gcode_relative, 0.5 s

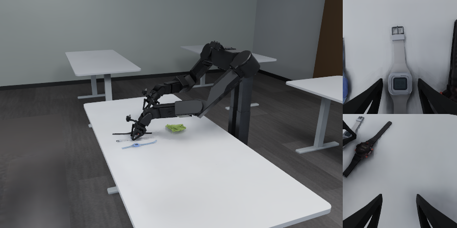R 462 -261 103, 64 16 -75, 24 -97 0, 52. L 614 -37 18, 57 -7 -82, -11 -99 1, 53. Camera 1017 1669 801, -34 -88 -34, -93 36 0

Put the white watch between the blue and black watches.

T1 G91 G1 X0.0 Y0.0 Z0.0 A0.0 B0.0 C0.0 S53.1
T2 G91 G1 X-12.4 Y-0.3 Z44.9 A0.0 B0.1 C0.1 S54.5
